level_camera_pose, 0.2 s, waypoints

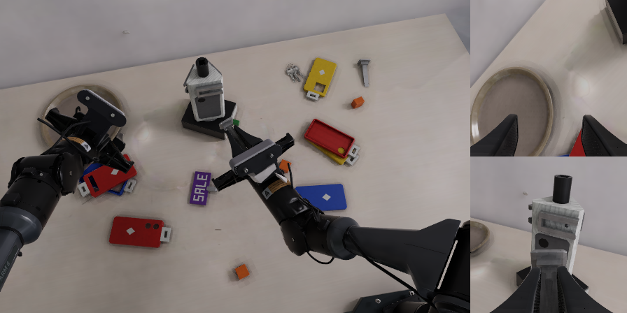R -3 584 285, -51 17 85, 85 -8 52, 11. L -257 599 304, 0 73 69, 77 44 -47, 49. Camera 764, 0 92 38, 100 0 0
R499646321449517585585492552011 L436650326500573569577544453049

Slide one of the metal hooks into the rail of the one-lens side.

R504647328466517593594496535000 L445648330517578560581524446050
